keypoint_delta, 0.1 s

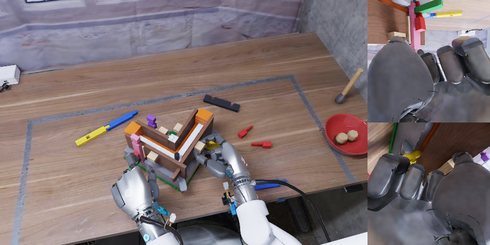R 46 749 421, -79 38 48, -54 -4 -84, 28, tips -31 -139 247, -30 -176 249, -8 -135 151, 11 -139 143, 32 -146 135. L -113 725 356, 1 61 79, -80 -47 37, 26, tips -21 150 239, -20 183 240, 0 141 147, 18 144 139, 35 150 128. Camera 883, 0 83 56, 100 0 0

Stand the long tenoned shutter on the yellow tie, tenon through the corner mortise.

R500500500502500504498500496i500501500m500500500 L500500500504502498496498502t500500500i500500500r500500500
